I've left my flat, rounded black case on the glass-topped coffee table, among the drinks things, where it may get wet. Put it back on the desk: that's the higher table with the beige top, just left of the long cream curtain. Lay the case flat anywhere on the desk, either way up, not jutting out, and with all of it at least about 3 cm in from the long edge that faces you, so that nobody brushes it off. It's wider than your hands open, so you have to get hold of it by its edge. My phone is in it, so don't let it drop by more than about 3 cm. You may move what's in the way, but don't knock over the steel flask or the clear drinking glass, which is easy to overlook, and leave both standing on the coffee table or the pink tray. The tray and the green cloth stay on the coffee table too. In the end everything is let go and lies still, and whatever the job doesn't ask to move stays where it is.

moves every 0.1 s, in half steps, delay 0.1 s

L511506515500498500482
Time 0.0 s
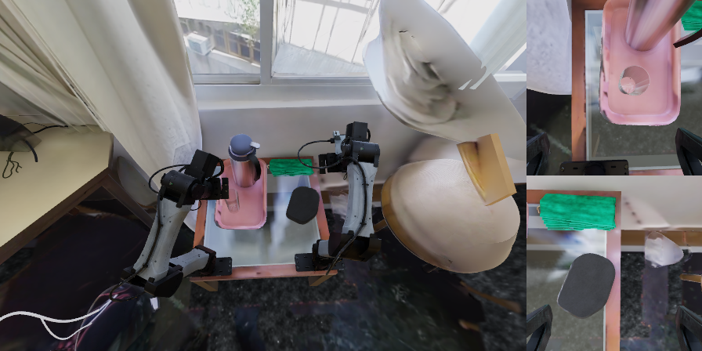C558 R568677369497588547600499507098 L456672343499587549600498505098

L520514527500498498482
L553534555502498498490
L577550577507498497500
L608562582511506496500
L621562579518510494500
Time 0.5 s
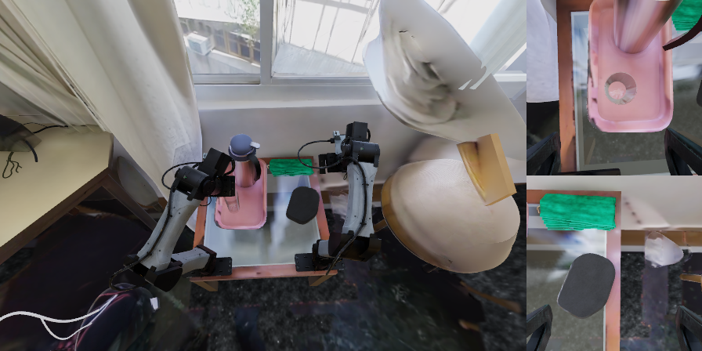C558 R568677369497588547600499507098 L466679349502588548600497501081

L635554558524516487500
L640544542527520480500
L645546529525520473500
L648550524518520467500
L649556520509516459500
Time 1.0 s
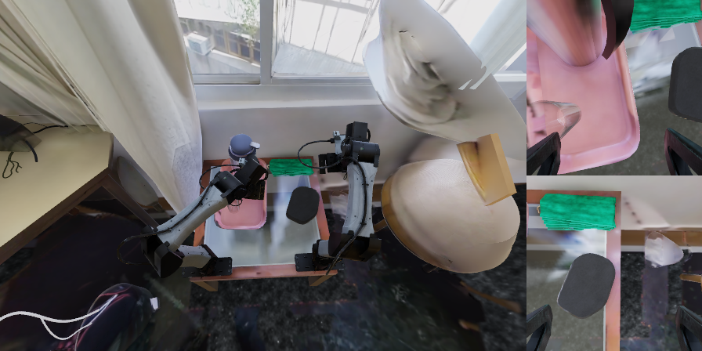C558 R568677369497588547600499507098 L492695355516584552598492483081

L654560519501512451500
L649570522491506442500
L646574523482502436500
L630580532473494432500
L621580538465490428500
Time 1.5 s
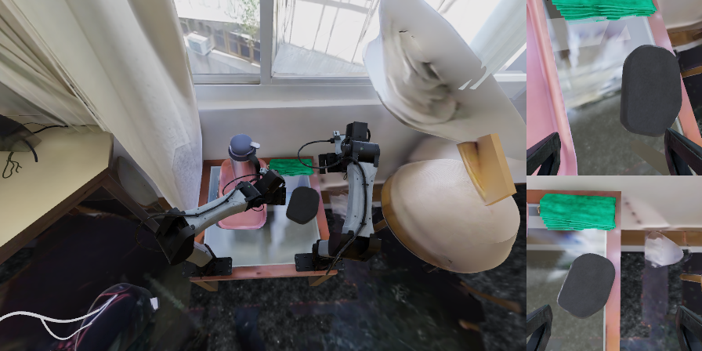C558 R568677369497588547600499507098 L517713358539580545592467479081

L595570540462486432500
L576560542461484436500
L556532531471488446500
L544514522479492458500
L532496512488496471500
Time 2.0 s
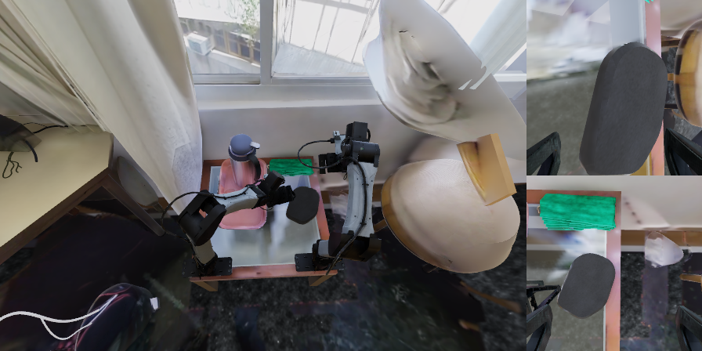C558 R568677369497588547600499507098 L528731365559574533578437500081

L523490507494498480500
L514494503496500489500
L506500501497500493500
L504504501
L502506500
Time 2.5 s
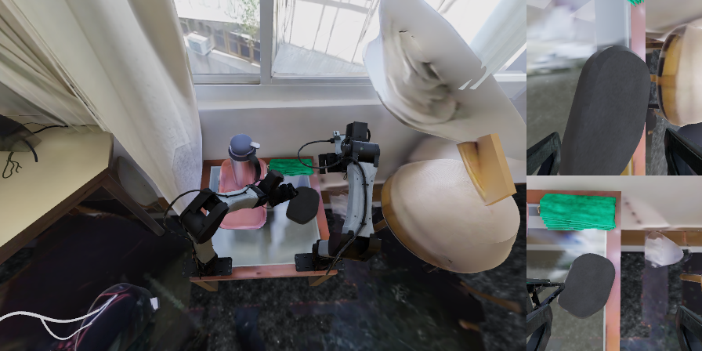C558 R568677369497588547600499507098 L532730366566568532571430503081

L500506500
L498506500
hold
hold
hold
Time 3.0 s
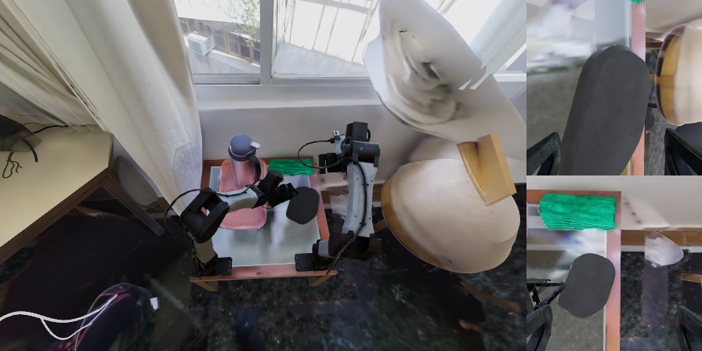C558 R568677369497588547600499507098 L532730366567568531570429504081

hold
R502512500498500502460 L504518491
R506526501495500503460 L508532481
R512558501490498506460 L517544481
R518580502488496509460 L523542489
R518596504487494511460 L531524499
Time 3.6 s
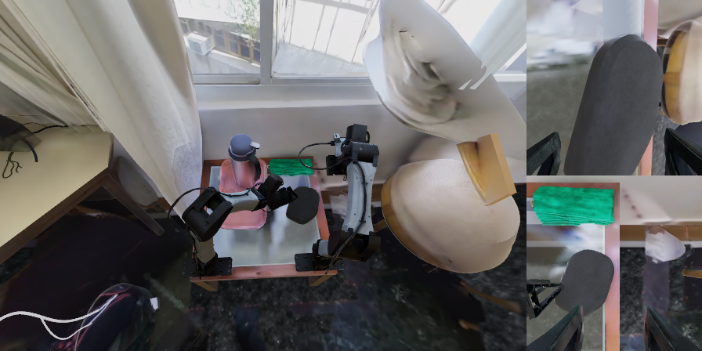C558 R570684369497590543600501505039 L532737363566569529571430505081

R514596509489492514471 L530508505507498497500
R513598513491490514486 L536496504504500499500
R514600518491490514500 L542488506
R517602516489490514500 L552490504500504500500
R517602516489490514500 L555490502496504501500
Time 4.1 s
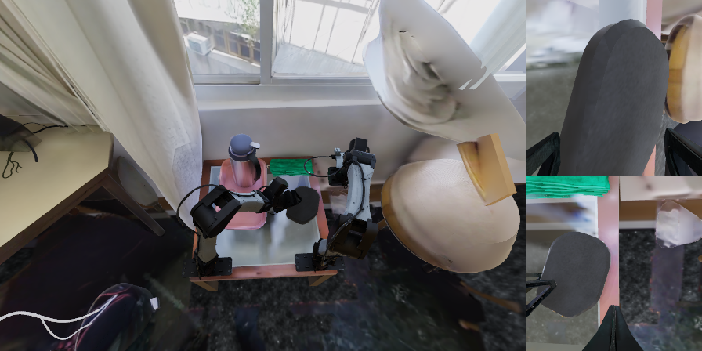C558 R575706368490595530599509505000 L538740363567568528570429504081

R517602516490490516500 L558490499494506501500
R515604514490490516500 L557492493492508500500
R512594511491490514500 L556490488492510500500
R510584510493490515500 L554490488490510500500
R504558509495492511500 L546492486492510500500
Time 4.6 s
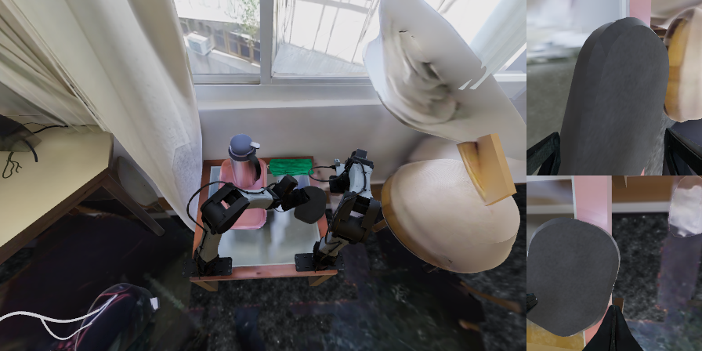C558 R580727369482597519598517506000 L547740364568569524571429504081

R501540506498494510500 L538492486492508500500
R493520503500494508500 L525492487494506501500
R490510498500496508500 L519492490496506499500
R489506495498496508500 L514490491
R487506493496498509500 L514490491
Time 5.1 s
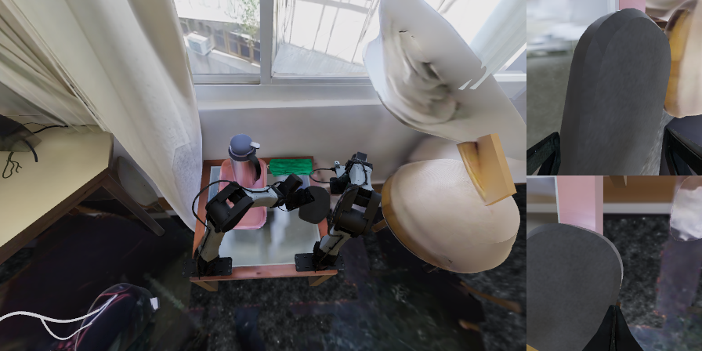C558 R583733372481596519598517508000 L551740363568570520571430505081

R488506491496498509500 L514490493
R488506491496498509500 L514490493
R490502491496498507500 L514490493
R490502491497498505500 L510492494
R492502492 L506494499
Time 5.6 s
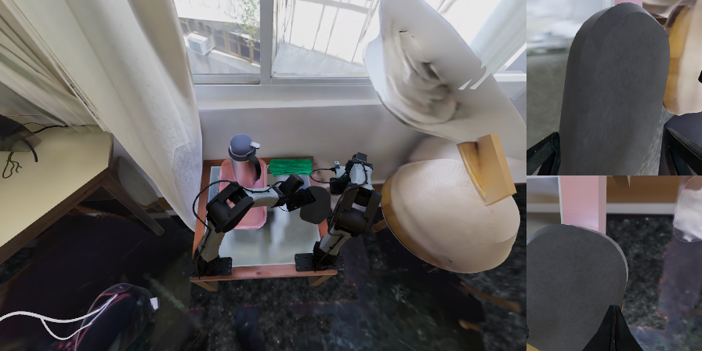C558 R582734372479596518598520509000 L552740362569571518571430504081

R495502493 L502496502
R497502495 L501498504
L501498504
L499498504
hold
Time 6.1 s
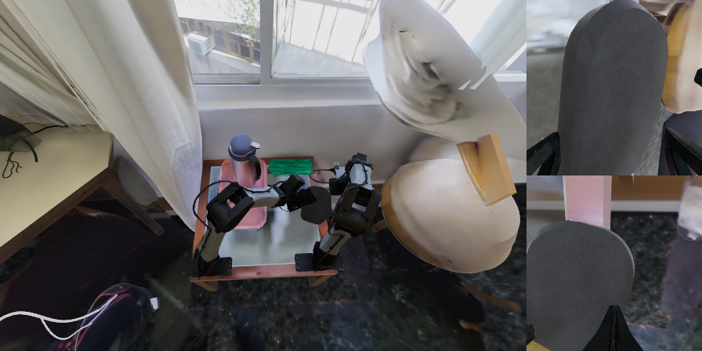C558 R581734371477596517597521509000 L553739362569570517571430504081

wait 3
R494514509
R488528516 L498498502501500496500
R492538517 L496498501499500494500
R496540516 L494498499500502490500
R505530515505504497500 L489500495498502489500
R506520518507504497500 L484502496498502491500
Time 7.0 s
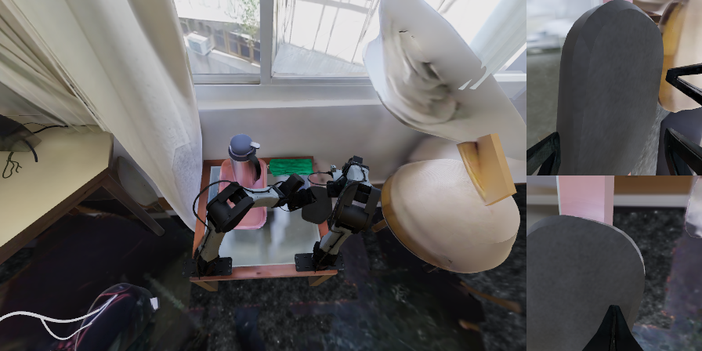C558 R579740370476596514597523509000 L553739362571568517569427503081

R510512519507504495500 L486498497498502491500
R512508517507504497500 L488494497498502489500
R513508513505504497500 L491494496498502489500
R512508511 L489494495498502489500
R510508510 L491492496498500491500
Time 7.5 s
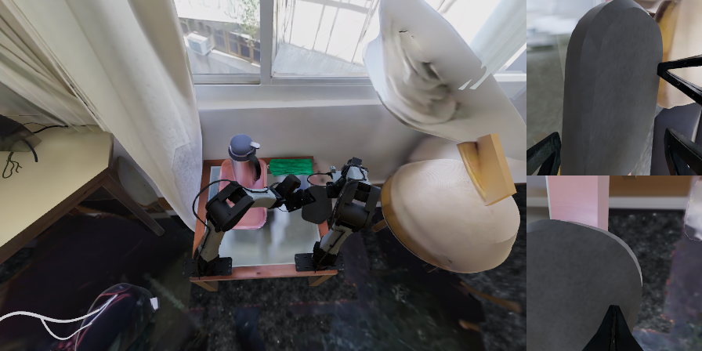C558 R580743371476596516597522509000 L553740362575564515565424502081

R512508511 L491492496497500493500
R512508509 L491494496
R510510509 L489494495
R510508509 L486496497
R511508507 L490494498
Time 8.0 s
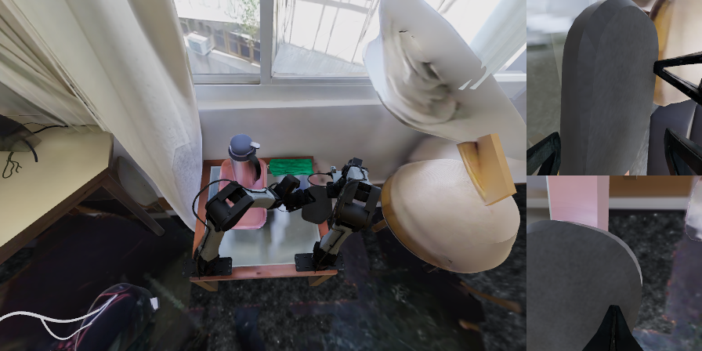C558 R580743371476596516597523509000 L552740362578562514562422502081

R511510507 L492494498
R509508506 L497494497
R509508506 L498494498
R507506504
R505504503
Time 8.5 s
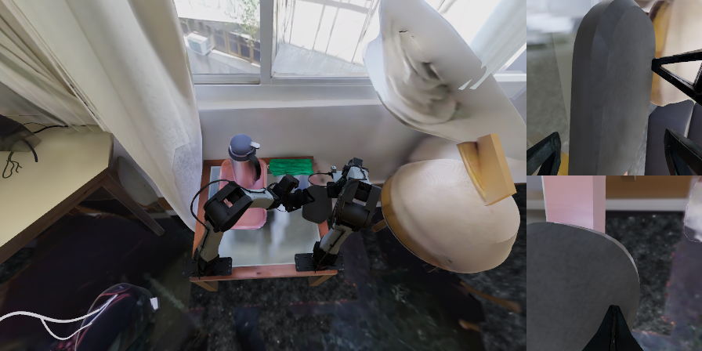C558 R580743372476596517597523509000 L551739361578561515561421503081

L498504500
hold
hold
hold
hold
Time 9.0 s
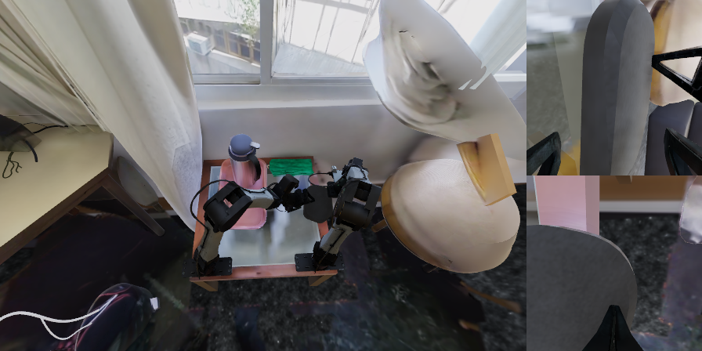C558 R581744373478596517597521509000 L551739361578561514562421503081

hold
R498502498 L502502500501500496500
R500504498 L504504499500500490500
R500506498 L508506500500500482491
R500506498 L515506506501500476491
R498506498 L524504510502500472488
R498506498 L530508511503500470492
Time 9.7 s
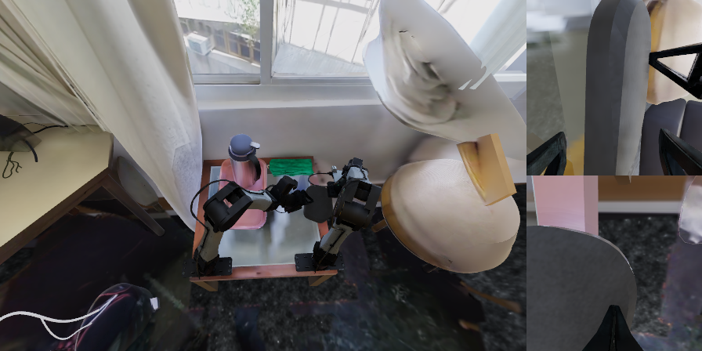C558 R582744373478596518597521509000 L551739361582556515556417504070

R498506498 L531516507500500471489
R498506498 L530518505500500473493
R497506497 L532512505500500475492
R497504495 L532510505501500478495
R497502495 L528508502502502484500
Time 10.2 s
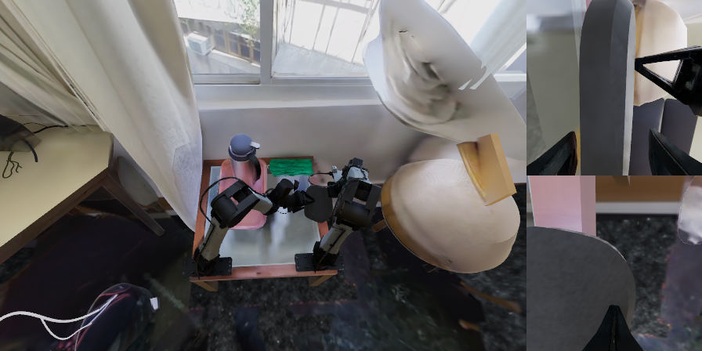C558 R582745373478596518598520508000 L556741362589543516543410504055

R497502495 L526508502502502490500
R495500495 L524506501501502494500
R495500495 L522504503
R495500495 L520504501501502496460
R495500495 L518508500501502496460
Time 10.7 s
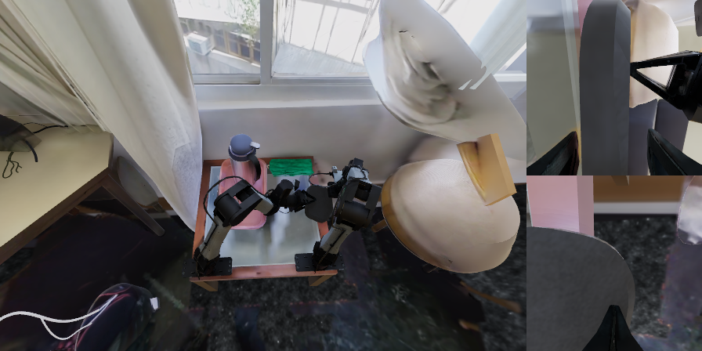C558 R582745373479596518598520508000 L557741364591539516539408504044

R497500495 L516506500501502496466
R498496500 L512508501500500500476
R498496500 L512510501500500500476
R498496500 L512510501500500500476
R498496500 L513510499
R498496500 L512510501
R498496500 L513510499
R498496500 L512508501
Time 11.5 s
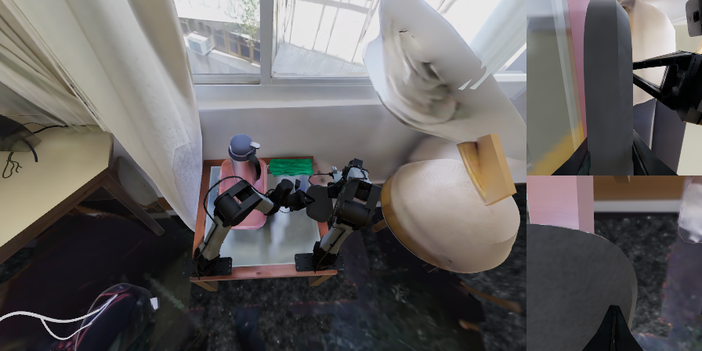C558 R582745373478596518598521508000 L558740364591538516538407503025

R498496500 L510508500
R498496502 L504506501
R497496503 L500504500
R497496503
R497496503
R497496503
R497496503
R497496503
R497496503
R497496503
R497496503
R497496503
R497496503
R497496503
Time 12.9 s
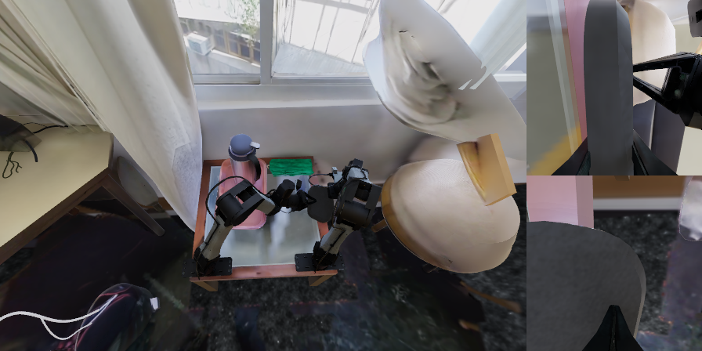C558 R582745372478596517598521507000 L560740364591537516537407503025

R499498504
R499498504
hold
R502498502
hold
R512460503 L498488500
R522424503 L498472500
R552372506 L486434491493498505490
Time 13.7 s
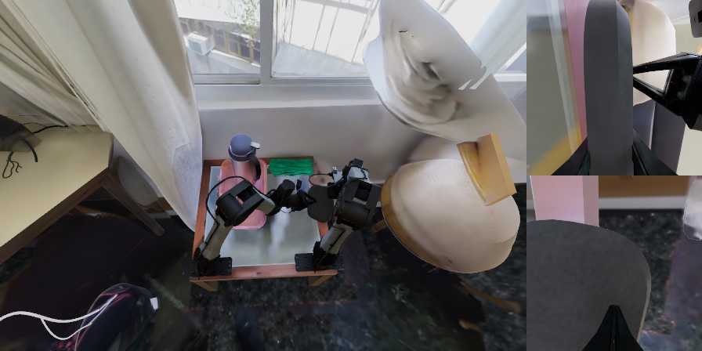C558 R581743372476596516597523508000 L560740363591537516537407503025

R579338506503500495500 L473396484488496508490
R594346493 L445354471475490513490
R589372477495498497500 L424326464466484513490
R563430467485494501500 L410308461468480507490
R544470467483494504500 L401306459470476503490
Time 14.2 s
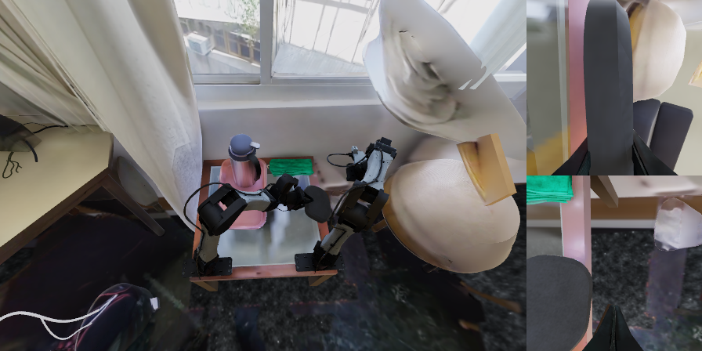C558 R596712377480595525598519508000 L552726358585550514548414518025

R525498471485494505500 L387320466473472502490
R517504479489496502500 L380332468475470502490
R515506487492498498500 L371340472478466499490
R520506494497500495500 L363342471482464498490
R523508499497500493500 L351354468486458499490
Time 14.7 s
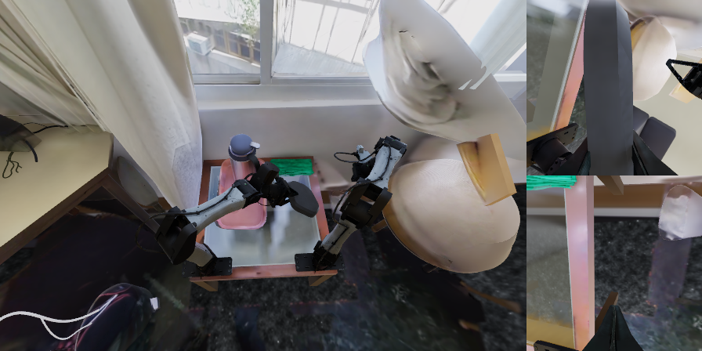C558 R597709374475595518597524509000 L529699351578559519548423542025

R525508500497500493500 L344368466488454499490
R522508501497500493500 L334390464487448501490
R519506498499502494500 L328410463489444504490
R513502499499500494500 L327432460488440508490
R508502500 L329446457490438510490
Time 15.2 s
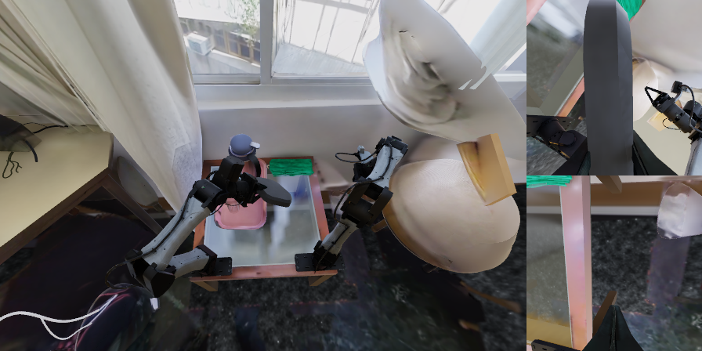C558 R599710373475595517597523509000 L498681346565566537534430563025

R506500501 L332462455491434514490
L335472452490430516490
L339480449492428519490
L344484446491424521490
L351486441493424523490
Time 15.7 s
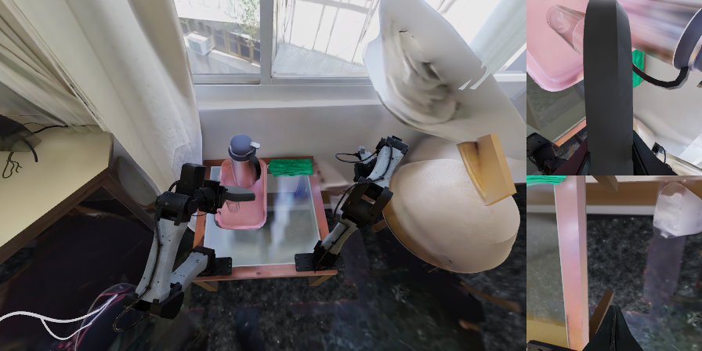C558 R600710373477596517597521509000 L465678340533577554506441581025

L356486440494424527490
L361482437493424529490
L363476436495424532490
L365466436496426534490
L367458437497428538490
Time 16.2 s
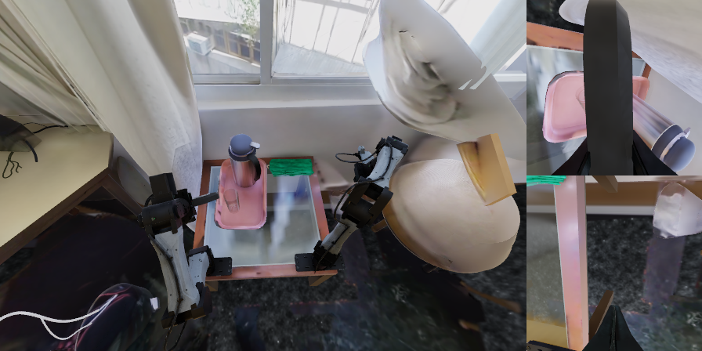C558 R600710374477596517597521509000 L436677329489585552468447579025

L368438439498432543490
L367422443502436546490
L365400446507440551490
L362382450512446556490
L363360460516456563490
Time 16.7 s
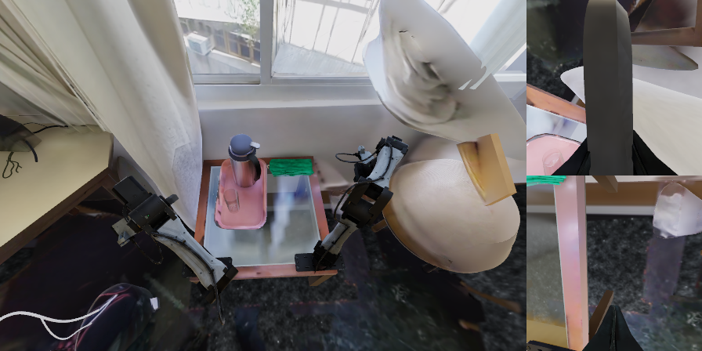C558 R600710374477596517597521509000 L411669318451581532443442558025

L364342467519464570490
L363330479522474575490
L364318485523480577490
L360318503526492576490
L356318518528502576490
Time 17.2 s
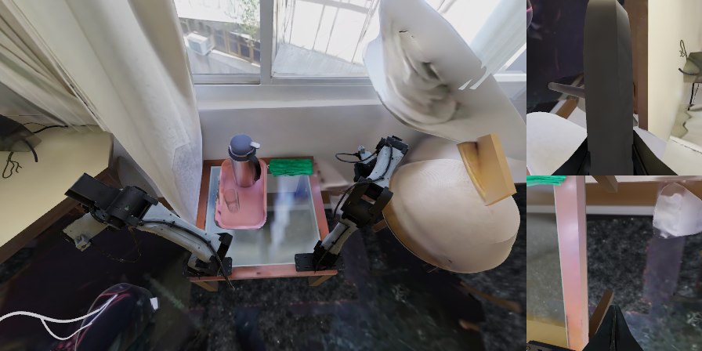C558 R600710374478596517597521509000 L384650312425563520448424540025

L347342539529512568490
L348354553530520564490
L352386564531528554490
L358410572532532546490
L386428566530530540490
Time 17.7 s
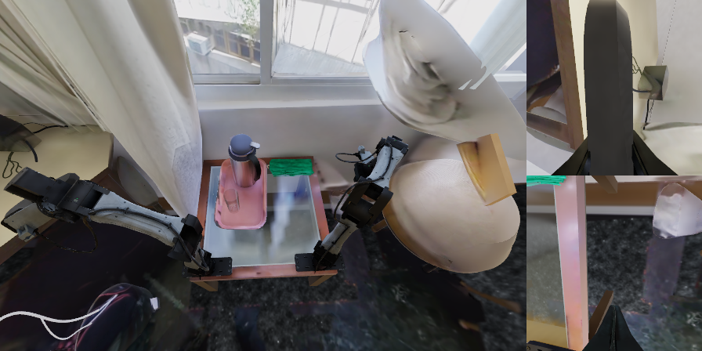C558 R600710374478596517597521509000 L351643320418548531461413531025

L408430559527526535490
L445414541524522536490
L469400528520516537490
L493388515518512539490
L503382507515508540490
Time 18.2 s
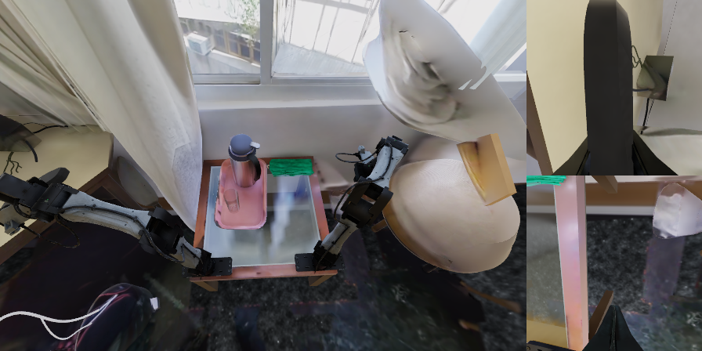C558 R600710374478596517597521509000 L333652329423547544461412527025

L506386501514506538490
L506392499512504536490
L507394497510504535490
L507396497510504535490
L507404497509502533490
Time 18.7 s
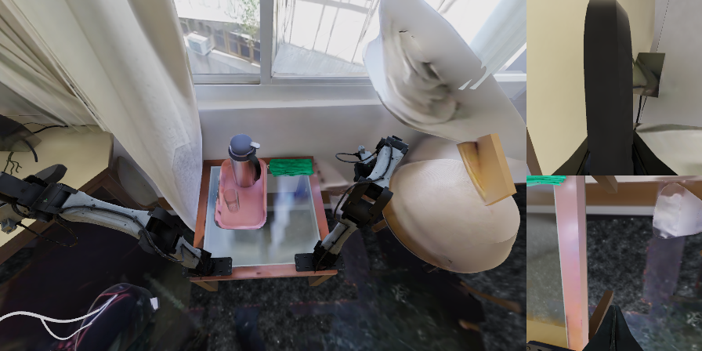C558 R600710374478596517597521509000 L333649330422543546465410525025

L508424500508502527490
L510444500506502520490
L511460498503500513490
L507476497502500509490
L500492498
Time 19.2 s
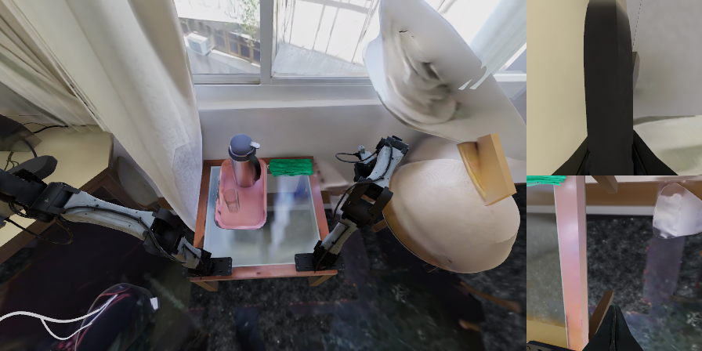C558 R600710374478596517597521509000 L334639330418531549477405522025

L498504500
L496512499
L496514499
L496514499
L496512499
L496512499
L496512499
L496512499
L496512499
L496512499
L498512500
L498512502
L498512502
L498508500
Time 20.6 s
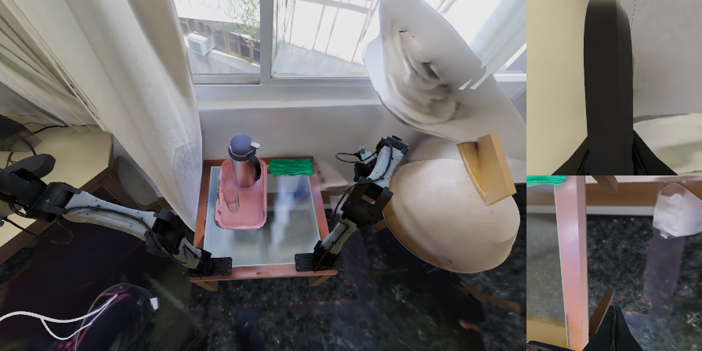C558 R600710374477596517597521509000 L334637329418529549479405522025

L498506500
L498504500
L498504500
L490506510
L481506520
L459516544
L442520565
L437532576
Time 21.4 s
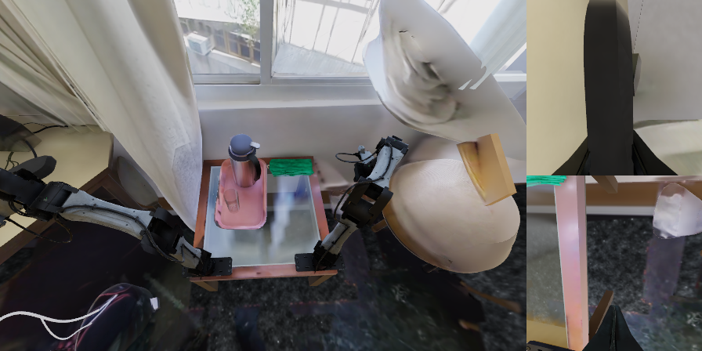C558 R600710374477596517597521509000 L330642332419533548475406523025

L438536574502500509490
L446544555503498513490
L451554542503496513490
L463546526503496513490
L473526518503498513490
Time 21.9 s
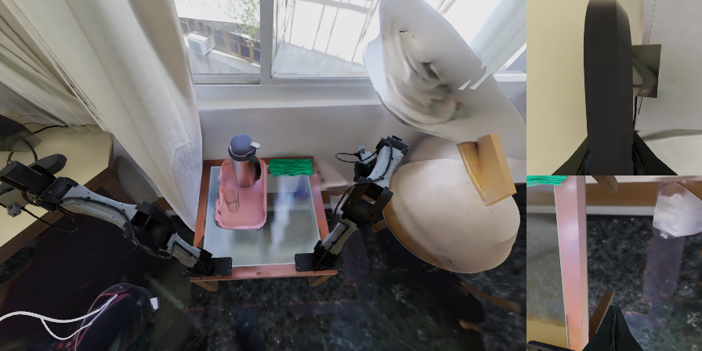C558 R600710374477596517597521509000 L321657345421536549473407524025

L483508512503498513490
L490512508502498509490
L496510507501500504506
L501508504
L503508505495500495515
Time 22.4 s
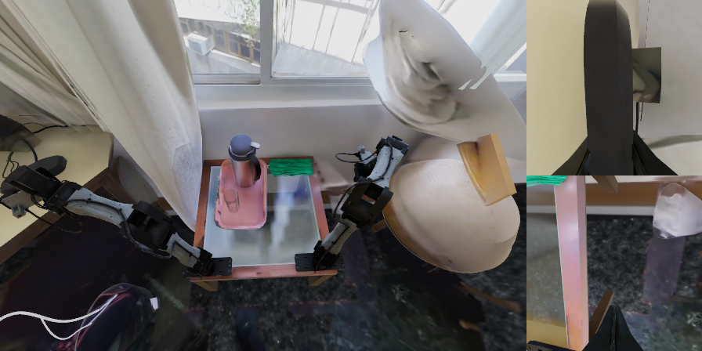C558 R600710374477596517597521509000 L318660346418530549478405522025

L503506505490500491515
L503510507481500483527
L500516510472500477517
L500538508468500470509
L505564503465500465500
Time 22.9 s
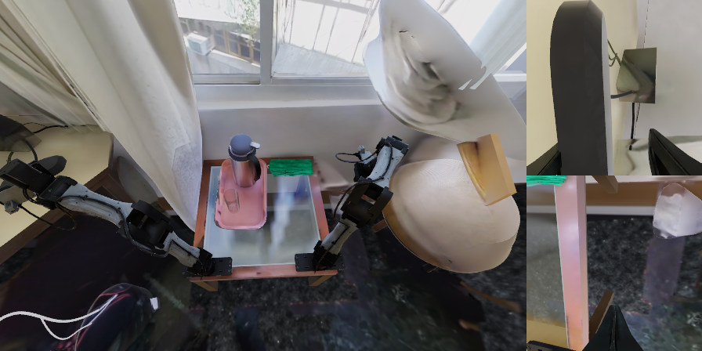C558 R600710374477596517597521509000 L317655347419533548477406526056

L519574490467500466500
L529572480471500467500
L540560470477500474500
L541544464482500481500
L547530455487500487500
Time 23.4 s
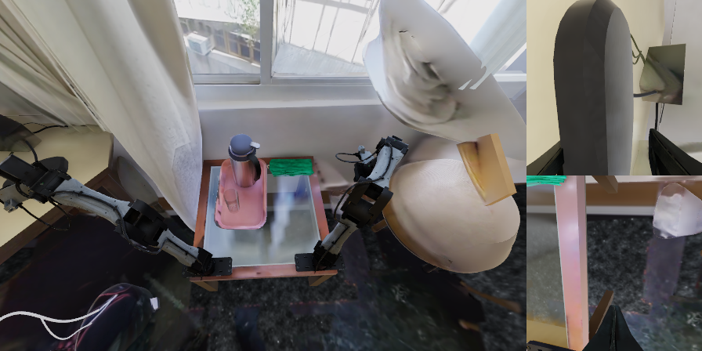C558 R600710374477596517597521509000 L319661346424548543466413537056

L555514447490500490500
L566484437493500494500
L570470436495502495500
L575456439495504493500
L577462444493506486500
